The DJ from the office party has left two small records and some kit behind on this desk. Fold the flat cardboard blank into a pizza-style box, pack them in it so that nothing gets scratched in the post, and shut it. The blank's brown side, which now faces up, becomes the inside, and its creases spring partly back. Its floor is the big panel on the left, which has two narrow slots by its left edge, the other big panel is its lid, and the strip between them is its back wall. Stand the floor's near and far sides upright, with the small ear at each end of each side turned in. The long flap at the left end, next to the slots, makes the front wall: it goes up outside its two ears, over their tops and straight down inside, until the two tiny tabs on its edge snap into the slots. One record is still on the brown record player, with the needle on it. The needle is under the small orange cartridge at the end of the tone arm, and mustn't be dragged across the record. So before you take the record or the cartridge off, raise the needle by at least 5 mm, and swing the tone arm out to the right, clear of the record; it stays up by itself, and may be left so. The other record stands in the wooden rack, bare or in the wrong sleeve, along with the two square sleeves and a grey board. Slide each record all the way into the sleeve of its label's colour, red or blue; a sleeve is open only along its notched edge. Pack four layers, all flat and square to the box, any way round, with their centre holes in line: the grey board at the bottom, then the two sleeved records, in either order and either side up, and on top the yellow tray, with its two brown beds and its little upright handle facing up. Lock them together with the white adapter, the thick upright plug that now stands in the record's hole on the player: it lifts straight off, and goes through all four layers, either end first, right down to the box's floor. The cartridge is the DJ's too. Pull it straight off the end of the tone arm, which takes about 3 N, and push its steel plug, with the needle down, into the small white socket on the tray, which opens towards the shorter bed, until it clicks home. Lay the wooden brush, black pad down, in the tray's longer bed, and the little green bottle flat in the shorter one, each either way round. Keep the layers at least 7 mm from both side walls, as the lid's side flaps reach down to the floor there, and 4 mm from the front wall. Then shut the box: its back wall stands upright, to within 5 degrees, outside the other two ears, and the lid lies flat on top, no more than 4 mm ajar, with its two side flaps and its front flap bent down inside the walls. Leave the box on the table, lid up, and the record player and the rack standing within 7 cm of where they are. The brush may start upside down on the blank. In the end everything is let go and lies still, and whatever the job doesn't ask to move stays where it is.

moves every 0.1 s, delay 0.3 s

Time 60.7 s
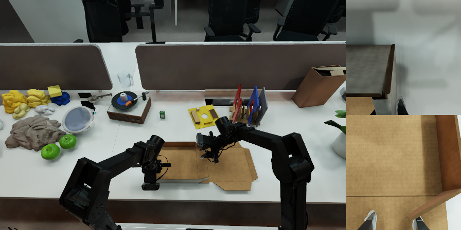C549 R530703360442582500505504600035 L476701343496599514400496496008

R528478504503500505500
R517482488502499505500
R506486472502498505500
R500487471502498505500
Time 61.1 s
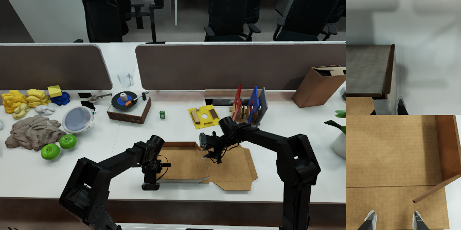C549 R536701360442582502507503600035 L476701343496599514400496496008

R500487474503498506500
R501487472503499506500
R500488473503499506500
R496489473503499506500
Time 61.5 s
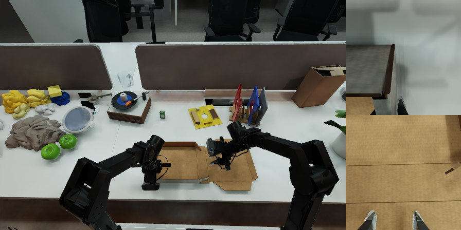C549 R542699350443582500507505600035 L476701343496599514400496496008

R494491470503499506500
R493492473503500505500
R480495482503500505500
R467499488503500505500
